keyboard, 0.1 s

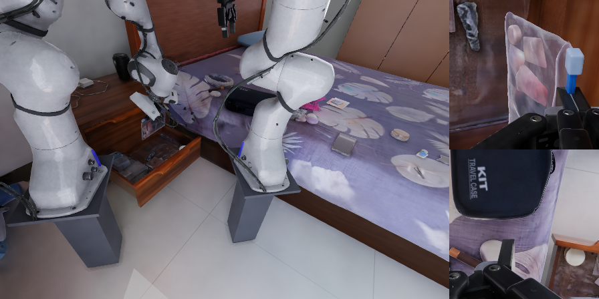R 44 193 983, 23 97 -5, -36 4 -93, 84. L -314 585 896, -41 87 27, -79 -49 38, 4. Camera 895, 8 64 77, 99 -12 0

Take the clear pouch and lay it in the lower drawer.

R> d2 r1 z5 L> x4
